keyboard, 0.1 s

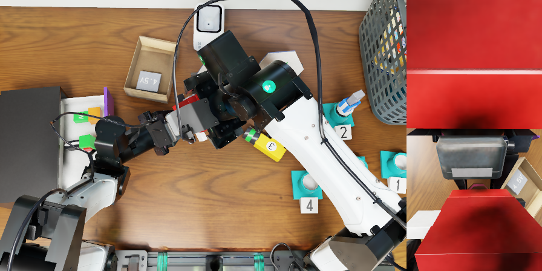R 8 633 268, -41 89 21, -45 -39 80, 93. L -33 734 296, 83 17 54, 44 40 -80, 37. Camera 900, 2 94 33, 100 -2 0

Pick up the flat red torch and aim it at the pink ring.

L> f1 x37
